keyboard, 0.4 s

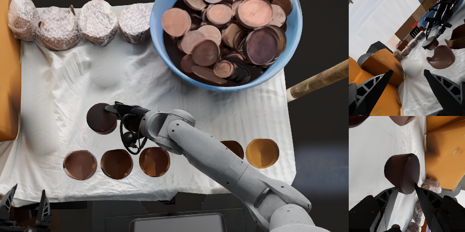R -193 1030 282, -76 53 36, -48 -85 23, 40. L -379 946 45, 3 21 98, 70 69 -16, 79. Camera 1067, 0 97 25, 100 0 0

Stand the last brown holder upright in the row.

R> a8 r15 w3 x20
